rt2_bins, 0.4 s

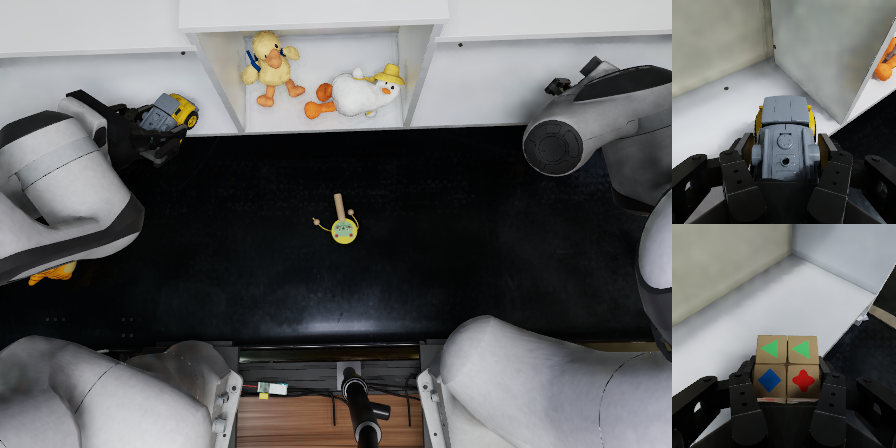R 468 -454 161, 52 -54 -67, -72 -69 -1, 46. L 436 276 172, 64 -43 -64, -56 -83 0, 57. Camera 80 -19 931, 22 1 -97, -1 -100 -1

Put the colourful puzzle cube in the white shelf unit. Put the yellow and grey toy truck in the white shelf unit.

0 141 128 113 128 126 132 236 150 127 112 129 129 138 204
